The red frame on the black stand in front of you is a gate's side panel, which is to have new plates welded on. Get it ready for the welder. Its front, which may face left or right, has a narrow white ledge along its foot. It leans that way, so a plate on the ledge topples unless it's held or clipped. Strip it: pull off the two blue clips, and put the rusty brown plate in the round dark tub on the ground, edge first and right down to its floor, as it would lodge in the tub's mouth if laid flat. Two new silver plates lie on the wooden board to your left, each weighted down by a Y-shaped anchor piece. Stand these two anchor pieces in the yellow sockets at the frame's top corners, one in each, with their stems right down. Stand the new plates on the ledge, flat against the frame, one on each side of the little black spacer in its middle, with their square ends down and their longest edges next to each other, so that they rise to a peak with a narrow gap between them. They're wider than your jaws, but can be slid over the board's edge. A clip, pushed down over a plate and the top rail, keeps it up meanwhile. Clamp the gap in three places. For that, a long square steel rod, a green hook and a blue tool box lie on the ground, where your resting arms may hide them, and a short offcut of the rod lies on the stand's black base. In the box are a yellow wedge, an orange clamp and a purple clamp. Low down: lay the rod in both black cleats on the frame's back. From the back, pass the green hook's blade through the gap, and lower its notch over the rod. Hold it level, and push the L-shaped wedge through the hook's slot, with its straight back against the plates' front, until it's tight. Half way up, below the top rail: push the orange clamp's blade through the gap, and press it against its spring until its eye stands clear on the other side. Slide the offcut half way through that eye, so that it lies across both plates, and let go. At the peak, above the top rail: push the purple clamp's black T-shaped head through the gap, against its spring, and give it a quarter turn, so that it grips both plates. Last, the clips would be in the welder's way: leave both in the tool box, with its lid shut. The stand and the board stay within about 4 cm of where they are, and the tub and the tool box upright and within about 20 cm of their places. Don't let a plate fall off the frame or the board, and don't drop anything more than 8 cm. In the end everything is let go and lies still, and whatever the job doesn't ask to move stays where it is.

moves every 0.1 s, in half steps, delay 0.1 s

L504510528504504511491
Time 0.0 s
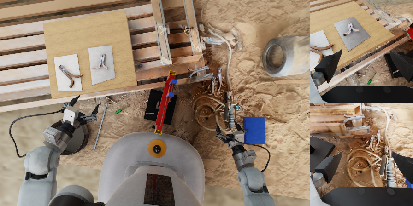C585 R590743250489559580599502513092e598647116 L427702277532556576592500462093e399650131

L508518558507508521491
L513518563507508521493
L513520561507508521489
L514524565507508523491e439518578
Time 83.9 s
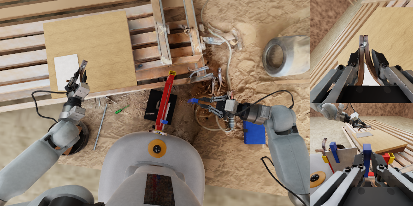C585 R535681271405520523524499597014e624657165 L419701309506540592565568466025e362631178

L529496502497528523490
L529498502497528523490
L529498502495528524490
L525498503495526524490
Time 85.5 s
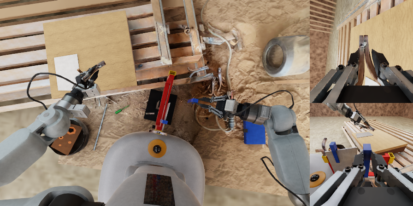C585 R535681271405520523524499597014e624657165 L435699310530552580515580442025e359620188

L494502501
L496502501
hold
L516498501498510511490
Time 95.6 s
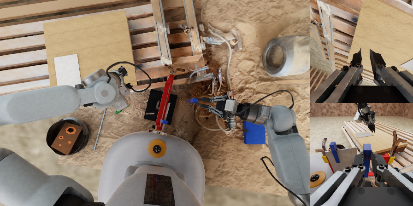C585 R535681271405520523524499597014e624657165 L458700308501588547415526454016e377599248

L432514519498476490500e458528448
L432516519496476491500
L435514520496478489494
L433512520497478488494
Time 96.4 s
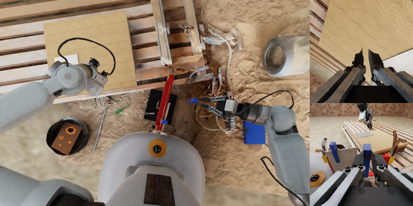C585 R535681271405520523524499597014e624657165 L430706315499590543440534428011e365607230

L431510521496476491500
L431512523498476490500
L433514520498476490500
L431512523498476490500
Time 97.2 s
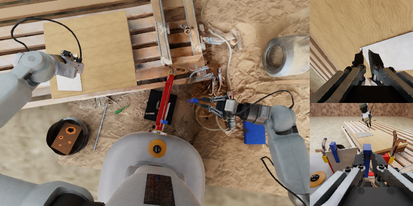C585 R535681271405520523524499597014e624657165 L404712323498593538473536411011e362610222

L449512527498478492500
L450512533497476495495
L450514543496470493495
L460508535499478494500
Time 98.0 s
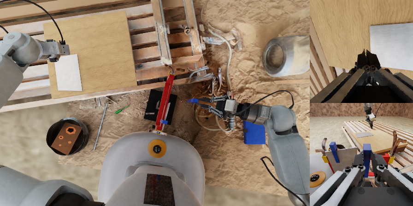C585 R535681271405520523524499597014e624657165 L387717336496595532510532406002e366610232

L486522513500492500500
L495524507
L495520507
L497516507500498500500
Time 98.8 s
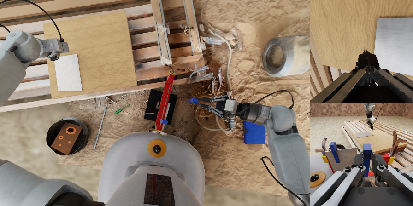C585 R535681271405520523524499597014e624657165 L384724338495595531515531406000e368611236

L499508506
L499502504
L503500503
L505500503
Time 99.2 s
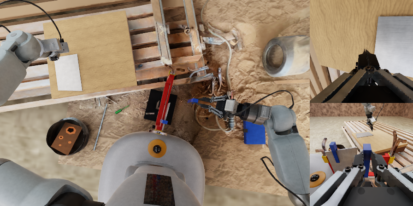C585 R535681271405520523524499597014e624657165 L383726338495595531516531406000e369612237

L505500503
L505498503
L505498503
L502500502
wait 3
L502504500
L502510500
L500508498
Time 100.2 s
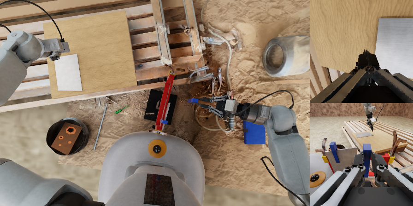C585 R535681271405520523524499597014e624657165 L384726339496595531515531406000e369612238

L500508498
L500510500
L500510498
L498510498
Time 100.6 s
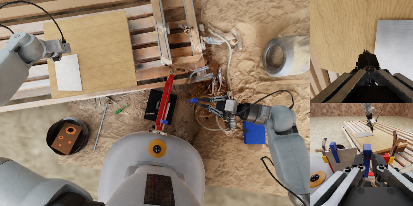C585 R535681271405520523524499597014e624657165 L385728338496595531515531406000e369612238

L498512500
L498508500
L498506498
L496508499
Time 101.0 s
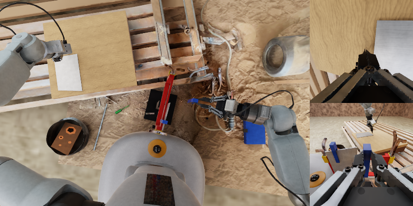C585 R535681271405520523524499597014e624657165 L385730339496595531515531406000e370613239

L498512498
L498512500
L500500500
L500500500
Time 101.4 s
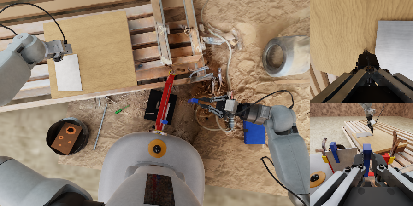C585 R535681271405520523524499597014e624657165 L385730339496595532516532407000e370613239

hold
hold
L497502488
L499502478
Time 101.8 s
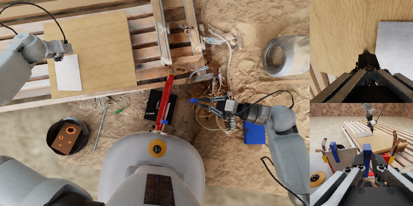C585 R535681271405520523524499597014e624657165 L385730339496595531515532406000e370613239

L502502471
L505502468
L505502466
L507502466
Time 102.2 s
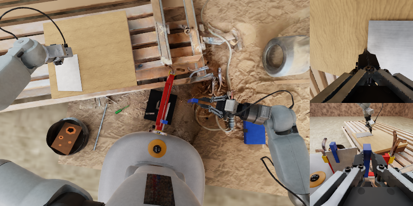C585 R535681271405520523524499597014e624657165 L386730333495595531516532406000e367613235

L507504466
L507502466
L505502464
L505502466
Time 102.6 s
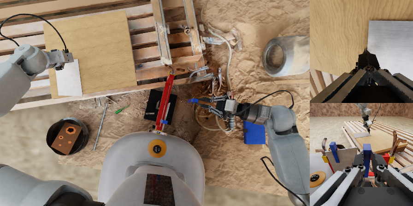C585 R535681271405520523524499597014e624657165 L387730327495595531516532406000e365613230

L506502470
L505504476
L503504485
L500502492
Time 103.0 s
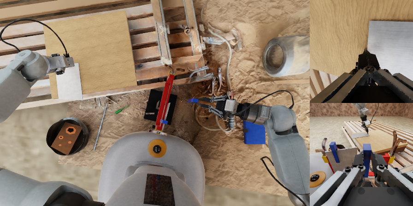C585 R535681271405520523524499597014e624657165 L388730323496595531515532406000e364612226

L499472494
L497442495
L501454504
L503484505
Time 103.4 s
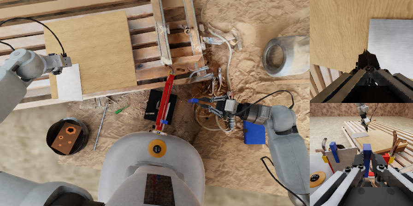C585 R535681271405520523524499597014e624657165 L388723323496595531516532406000e362612222

hold
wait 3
L497496468514500497514
L498492441526500497507
L506496440520500496505
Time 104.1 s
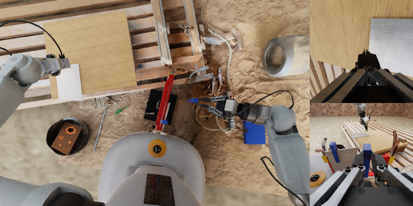C585 R535681271405520523524499597014e624657165 L385722317496591540517541410007e360613212

L517494443522504495500
L506490440527502494500
L505500436519500494500
L508494443522502495506
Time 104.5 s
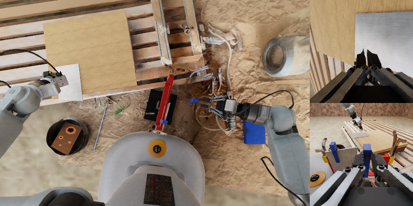C585 R535681271405520523524499597014e624657165 L386721306499584554517554418005e359616189

L506488440528502496506
L503498438518500496500
L506496443520502496505
L504488440528502496500
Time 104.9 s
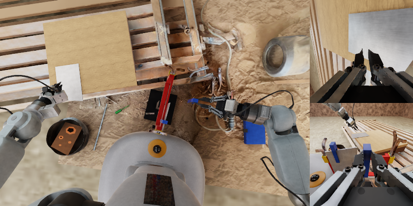C585 R535681271405520523524499597014e624657165 L386718296501572570517568429011e362616170

L499502439517498494500
L507500445522498495505
L508496441533500499505
L511514428529498500507
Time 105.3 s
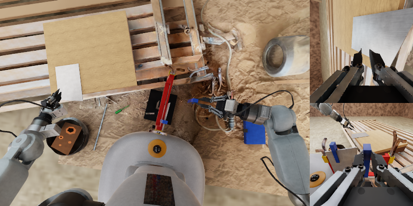C585 R535681271405520523524499597014e624657165 L387717283503556583519581444016e368616156

L512514440529496502505
L517516455532496505506
L520526461530494508500
L527532472529492510505
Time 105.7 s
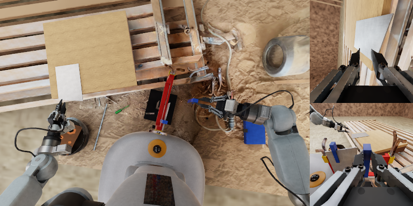C585 R535681271405520523524499597014e624657165 L391719273498535594516593465023e374624147

L530536479529492512500
L532534487527492513505
L525534491521492512500
L522526495516494509500
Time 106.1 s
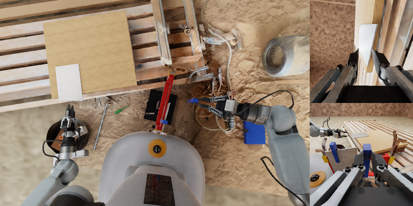C585 R535681271405520523524499597014e624657165 L398725270491515598508599485028e381641143

L509516496509498504500
L505514497507498505500
L508512498509496506500
L512514497509496504500
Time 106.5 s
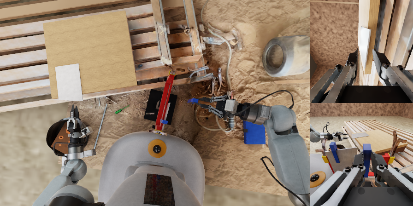C585 R535681271405520523524499597014e624657165 L400727270488508599505600493028e386650142

L507512496507498505500
L505510497507498505500
L505510497507498505500
L508510498507498503500
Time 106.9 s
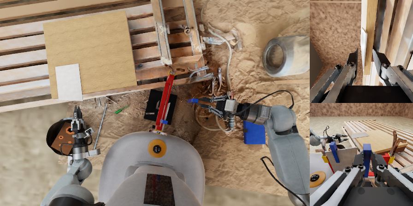C585 R535681271405520523524499597014e624657165 L402729269487502599502600499028e390656142

L504510499505498503500
L502506500
hold
hold
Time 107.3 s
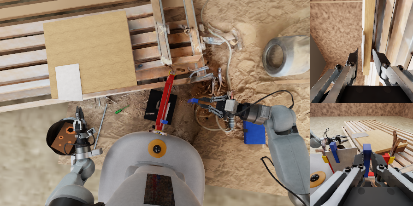C585 R535681271405520523524499597014e624657165 L403730269486500599500600500028e392659143

hold
L494496530
L490494559
L490490547
L493492534
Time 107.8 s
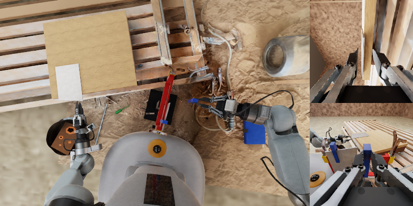C585 R535681271405520523524499597014e624657165 L402729276486499599500600501028e391661146

L493500536
L493496534
L494498520
L495502507
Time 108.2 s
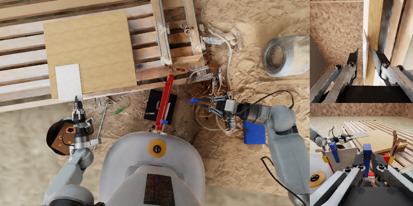C585 R535681271405520523524499597014e624657165 L401729282486499599500600501028e391663148

L497500503
L496500501500498500471
L496500501500498500471
L498500500500498500481
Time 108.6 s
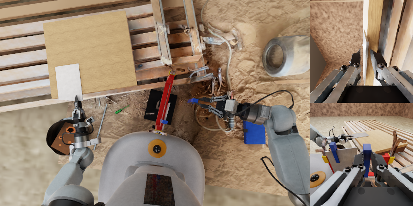C585 R535681271405520523524499597014e624657165 L401729282486499599500600501004e391663149

hold
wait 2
L500476502
L500454502
L500438502
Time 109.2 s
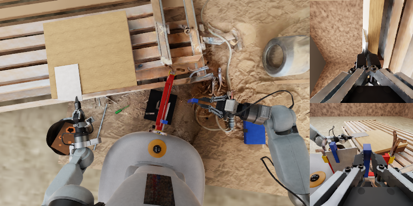C585 R535681271405520523524499597014e624657165 L401726282485500599500600500004e390661148

L503436503
L503460503
L503482503
hold
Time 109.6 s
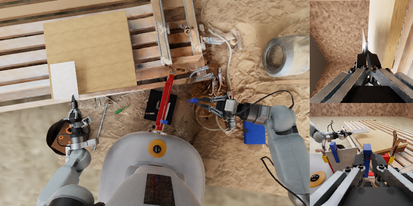C585 R535681271405520523524499597014e624657165 L401718282485500599500600501004e386655146

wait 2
L521480514492512502497
L545466527486520503497
L546456531490520502497
L549458528488520501497
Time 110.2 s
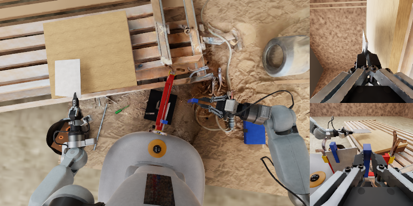C585 R535681271405520523524499597014e624657165 L407714286495507600498600493004e380648150

L551458530484522503497
L549454528488520503497
L547456529488520503497
L551460528484522503497e466448534
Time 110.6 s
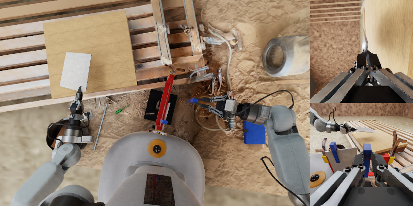C585 R535681271405520523524499597014e624657165 L416707292509519598494598481004e371638157

L547456529488520503497e474458530
L549454526488520503497
L552456526484524503497
L548456523488520503497
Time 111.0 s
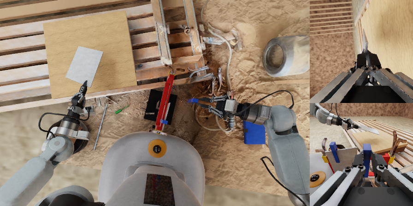C585 R535681271405520523524499597014e624657165 L426699297524531592489595471004e366628163

L545456517489520506497
L552458513485522507497
L544456513491518506497
L546456506491518506497
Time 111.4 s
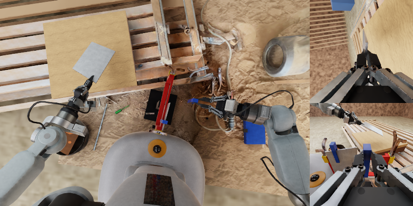C585 R535681271405520523524499597014e624657165 L435691300535540584480591465004e363623168

L551458501486520509497
L546456503491518508497
L544454497491518508497
L549456492486520511497
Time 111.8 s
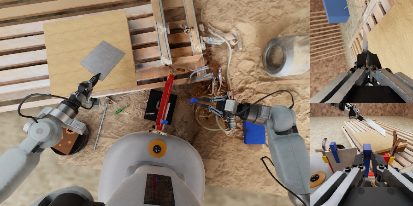C585 R535681271405520523524499597014e624657165 L444685299543552574469585458004e362622172

L546452496491518508497
L545454488494518509497
L547456480490518512497
L547454482492518512497
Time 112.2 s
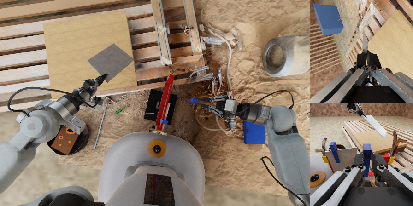C585 R535681271405520523524499597014e624657165 L454677295548562563457578456004e360622180

L544458478493518514497
L545458472491518514497
L547454472493516514497
L543454472493516514497
